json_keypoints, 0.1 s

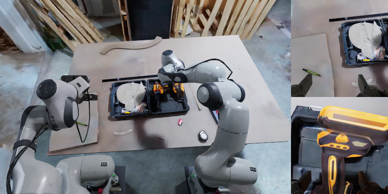R 678 -142 92, 0 -12 -99, -98 -21 3, 88. L 346 361 408, 47 0 -88, -1 -100 -1, 87. Camera -127 21 1122, 56 2 -83, 1 -100 -2
{"right": {"points": [678.5, -126.6, 211.3, 730.7, -130.1, 90.6, 625.5, -153.1, 93.8]}, "left": {"points": [289.6, 360.7, 513.2, 346.2, 307.3, 407.3, 346.8, 414.5, 407.9]}}

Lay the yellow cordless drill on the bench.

{"right": {"points": [681.3, -125.8, 196.2, 733.7, -127.9, 75.6, 629.0, -153.3, 78.7]}, "left": {"points": [289.6, 360.7, 513.2, 346.2, 307.0, 407.3, 346.8, 414.8, 407.9]}}
